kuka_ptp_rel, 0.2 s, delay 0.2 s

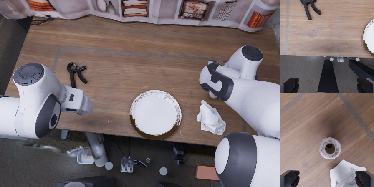R joints -5 17 -6 -127 3 144 69, 539 -356 159, 0 0 -100, -61 -80 0, 76. L joints 1 -37 0 -160 0 120 45, 322 254 307, -4 1 -100, 1 -100 -1, 78. Camera 147 -28 1020, 35 3 -94, 10 -100 0

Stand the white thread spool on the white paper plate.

R: PTP_REL {A1 -0.28, A2 0.91, A3 0.01, A4 0.42, A5 0.20, A6 0.47, A7 -0.43}
R: GRIP(78.0)
